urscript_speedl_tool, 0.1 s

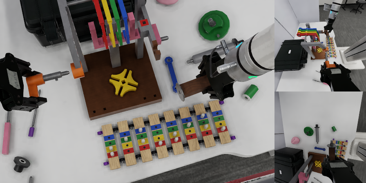R 136 686 265, -24 96 14, 35 22 -91, 27. L -174 586 217, 47 87 14, 27 1 -96, 43. Camera 822, 0 94 34, 100 0 0

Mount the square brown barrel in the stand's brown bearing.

speedl(in_tool([-0.048, 0.012, -0.042, 0.00, 0.00, 0.00]), a=5) # right
rq_move(202) # right
speedl(in_tool([0.000, 0.000, 0.000, 0.00, 0.00, 0.00]), a=5) # left
rq_move(137) # left
